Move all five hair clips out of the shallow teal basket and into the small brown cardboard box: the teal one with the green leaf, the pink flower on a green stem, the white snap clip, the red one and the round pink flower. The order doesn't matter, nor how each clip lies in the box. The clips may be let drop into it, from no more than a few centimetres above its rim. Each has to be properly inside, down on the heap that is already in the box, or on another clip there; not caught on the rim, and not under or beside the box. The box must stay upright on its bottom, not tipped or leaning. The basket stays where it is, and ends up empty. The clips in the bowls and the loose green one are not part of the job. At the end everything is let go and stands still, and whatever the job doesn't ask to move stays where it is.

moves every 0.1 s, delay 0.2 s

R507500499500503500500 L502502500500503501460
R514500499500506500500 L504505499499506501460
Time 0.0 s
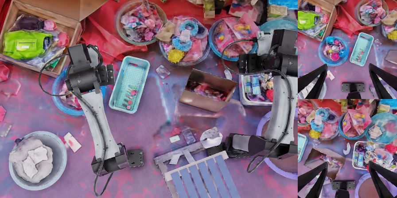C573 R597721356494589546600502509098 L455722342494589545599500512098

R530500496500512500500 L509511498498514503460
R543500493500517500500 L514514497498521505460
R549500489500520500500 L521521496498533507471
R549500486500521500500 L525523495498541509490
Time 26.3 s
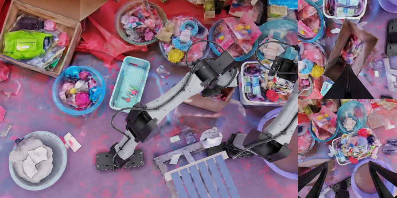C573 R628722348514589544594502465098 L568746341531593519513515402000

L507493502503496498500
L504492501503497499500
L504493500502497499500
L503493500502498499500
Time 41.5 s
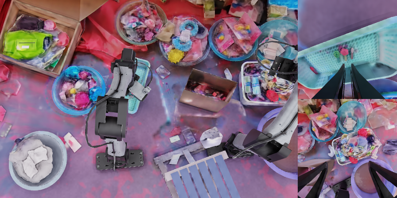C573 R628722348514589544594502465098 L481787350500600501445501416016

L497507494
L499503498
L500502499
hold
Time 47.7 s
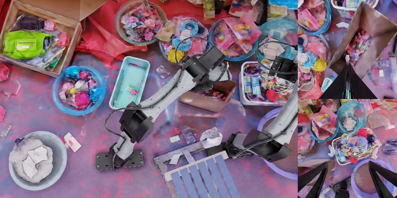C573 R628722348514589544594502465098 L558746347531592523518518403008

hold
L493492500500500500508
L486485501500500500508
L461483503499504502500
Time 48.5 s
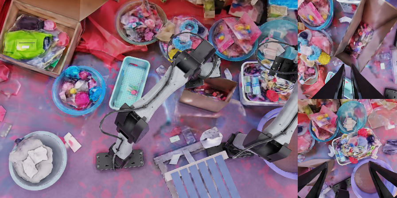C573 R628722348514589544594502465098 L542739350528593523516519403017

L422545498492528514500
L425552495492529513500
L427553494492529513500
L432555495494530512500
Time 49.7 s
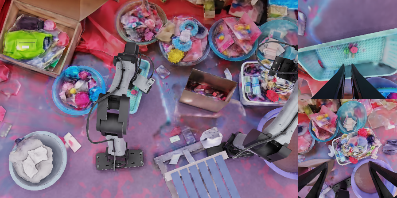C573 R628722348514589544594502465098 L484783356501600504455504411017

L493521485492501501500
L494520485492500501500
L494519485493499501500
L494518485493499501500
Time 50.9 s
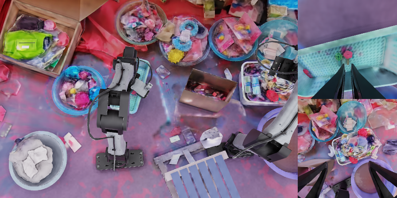C573 R628722348514589544594502465098 L482789353500600498454498411017

hold
hold
L501504498500501500500
L501508497500502500500
L501511497
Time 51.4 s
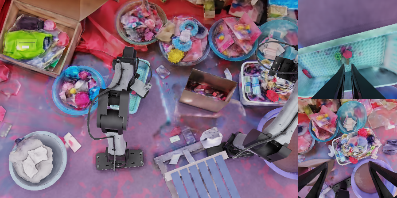C573 R628722348514589544594502465098 L481790353500600498453498412017

L501511501
L501510501
L501510501
L501508501
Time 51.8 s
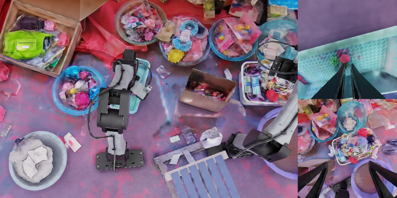C573 R628722348514589544594502465098 L481794351499600497452497412017

L501509501
L501509500501501500483
L501509499500501500483
L500509495498501500495
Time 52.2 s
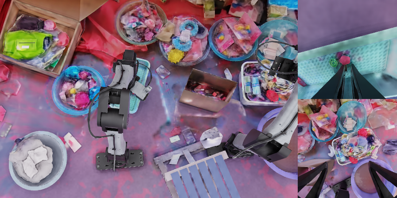C573 R628722348514589544594502465098 L482794353500600499452500412005

L499509495498501501495
L499509495498501501495
L499503495
L499498495
L500491495
L501484497
L508461499501498499495
L517438508505496498495
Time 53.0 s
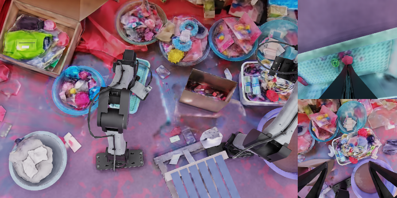C573 R628722348514589544594502465098 L481794350500600495451495413005

L532420516511490494495
L546412518515485490495
L558417511514480487495
L565423506512478486495
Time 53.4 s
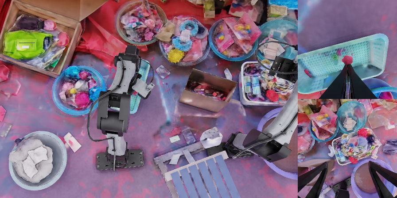C573 R628722348514589544594502465098 L487776349501600493456494411005

L572429502510476485495
L575432499510475484495
L578438497509474484495
L579442494507474483495
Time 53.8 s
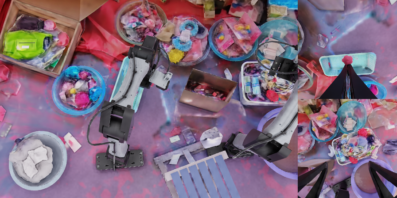C573 R628722348514589544594502465098 L508758350511599502471505404005

L581450492506474483495
L583461492503473484495
L584477491501473485495
L584485493502473486495
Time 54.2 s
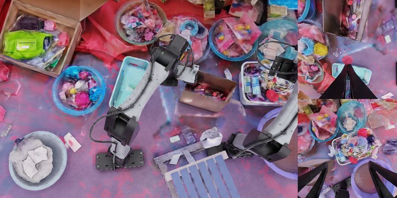C573 R628722348514589544594502465098 L538743347525596514494516402005

L573495495502477489495
L563501497502482492495
L543503501502487495495
L530500503503491496495
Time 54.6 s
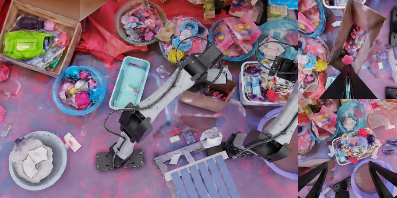C573 R628722348514589544594502465098 L561746344529594518510515402005

L517492504503493495495
L512486504504495495495
L510484503504497495495
L509484503504498495495
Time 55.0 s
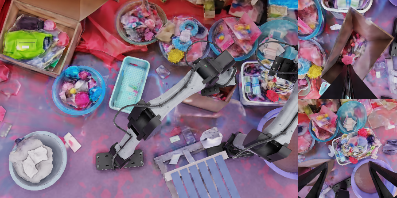C573 R628722348514589544594502465098 L564749344528594519516515402005

L510484503504498495495
L509484502504499495495
L507488501503499497495
L504493500
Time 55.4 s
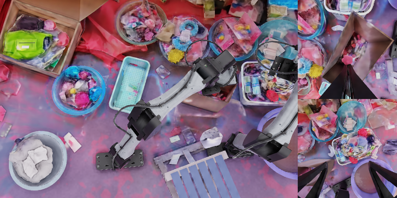C573 R628722348514589544594502465098 L566747344530593521517516403005

L502495501
hold
L499502499
L499503499
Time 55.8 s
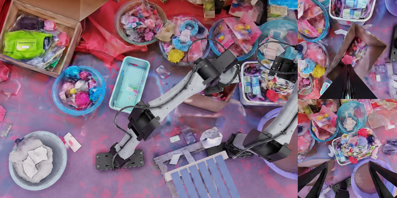C573 R628722348514589544594502465098 L567745345532592523518518403005

L499502499
L499502499
L499502499
hold
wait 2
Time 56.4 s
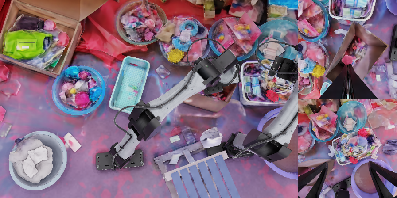C573 R628722348514589544594502465098 L567745345531592523518518403005

L500500500500500500514
L500500500500500500505
hold
hold
L493495501500500500510
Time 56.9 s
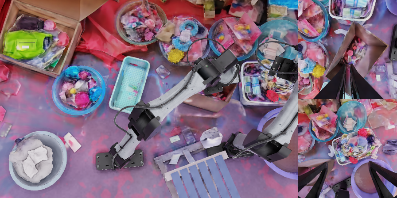C573 R628722348514589544594502465098 L567745345531592523518518403010

L486490502500500500510
L465484507500503501505
L446477511500505501500
L426480516500510503500
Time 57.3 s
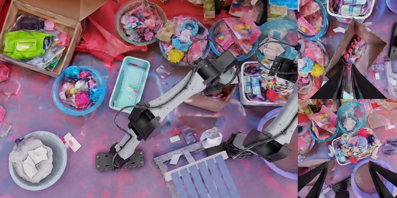C573 R628722348514589544594502465098 L564746344528594520517516403019

L419485512500516504500
L420501508499522506500
L423514506498525507500
L426525505497526508500
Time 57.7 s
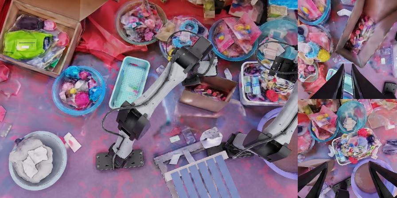C573 R628722348514589544594502465098 L538743352522596517510515402019

L428529504497527508500
L431534503497527507500
L434536504498527507500
L438541505499527507500
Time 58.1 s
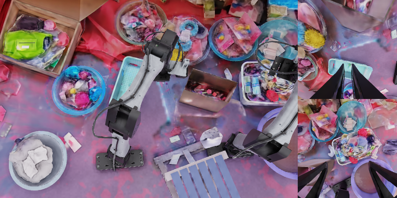C573 R628722348514589544594502465098 L512756355512599505490506401019

L440546505499527508500
L444556503498525509500
L448564502496523510500
L463560497495517508500
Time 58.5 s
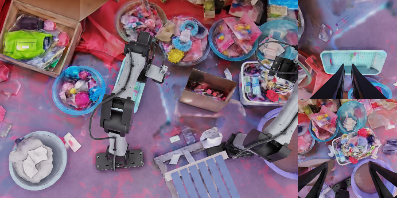C573 R628722348514589544594502465098 L493770359506600503469504405019

L475549493495512505500
L486530492497507502500
L491520493498504500500
L493515493
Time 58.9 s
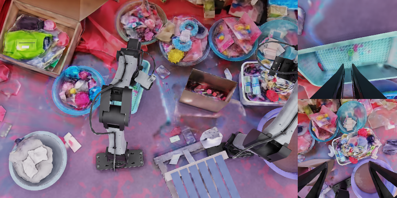C573 R628722348514589544594502465098 L485786360500600500456499410019

L494513493
L495510493
L495509493
L495508493
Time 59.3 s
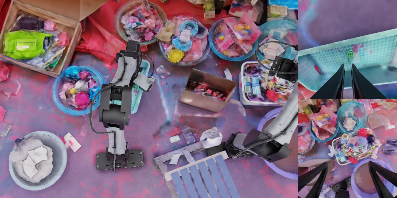C573 R628722348514589544594502465098 L484788360500600500455500411019

L495508493
L495508493
L496506495
L498503497
L500502498
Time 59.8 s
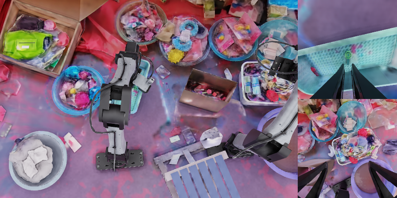C573 R628722348514589544594502465098 L483789358499600498455498411019

hold
hold
hold
hold
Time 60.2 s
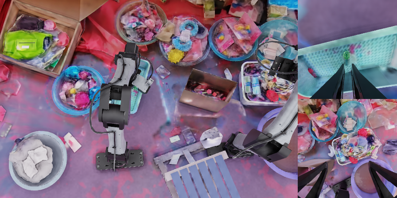C573 R628722348514589544594502465098 L483790358499600498455498411019

L501504500
L501507500500501500500
L501510499
L501511499
L501511499
L501511499
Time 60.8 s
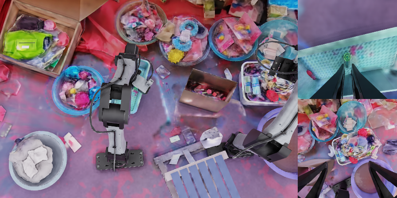C573 R628722348514589544594502465098 L483793358500600498454498411019

L501509499
L501510498
L501509498498501500481
L501509497498501500481
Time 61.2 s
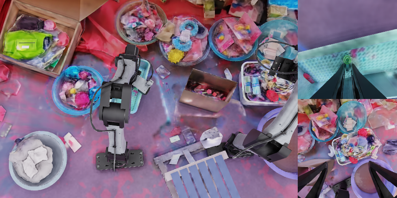C573 R628722348514589544594502465098 L483794359500600499454499411019

L500509494497501501495
L499508494497501501495
L500508494497501501495
L500503494497501501495
L499498494497501501495
L500491495497500501495
L501483496
L509461500500498499495
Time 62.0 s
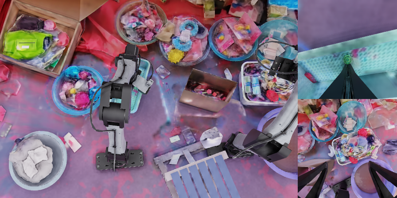C573 R628722348514589544594502465098 L483794358500600498454498411005

L517438506504496498495
L532421511510491494496
L546412510514486491495
L558414505514482488496
